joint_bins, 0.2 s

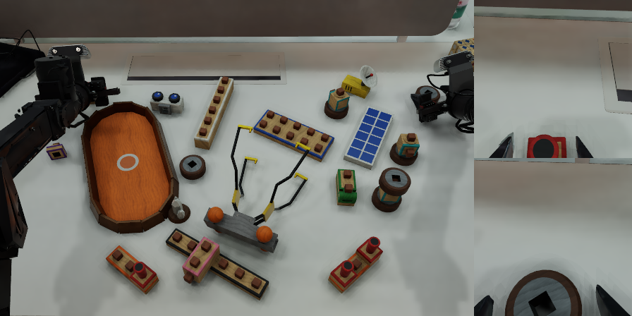R joints -16 161 139 -11 -30 -20, 696 -418 21, 83 27 -49, 31 -95 1, 73. L joints 3 151 125 -2 -2 -1, 707 345 43, 86 8 -50, 9 -100 0, 44. Camera -1 3 698, 61 1 -79, 0 -100 -2

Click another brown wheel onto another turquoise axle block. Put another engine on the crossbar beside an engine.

128 127 126 131 128 129 112 128 128 127 129 128 126 17
